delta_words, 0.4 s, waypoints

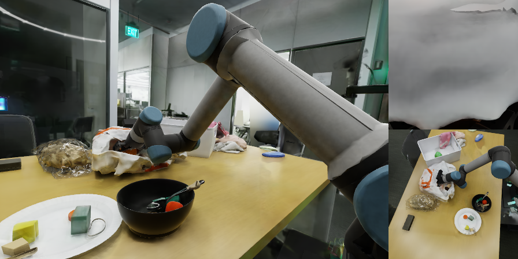R -288 238 837, -49 66 57, 76 0 65, 85. Camera 271, 1 13 99, 100 -7 0

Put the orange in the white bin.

R down 6 away 6 tipaway 0 open 1
